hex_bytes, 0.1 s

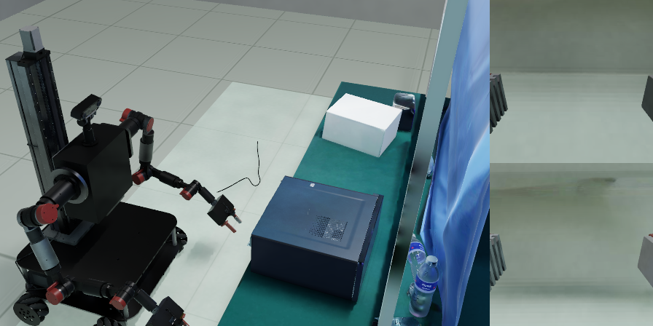R -224 1722 1327, 69 67 -26, -36 0 -93, 70. L -43 1797 2066, 68 69 -26, -34 -2 -94, 70. Base. Camera 1342, 0 56 83, 100 0 0

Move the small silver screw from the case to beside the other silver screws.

9567467777D584F845000800800800800800800000800800800
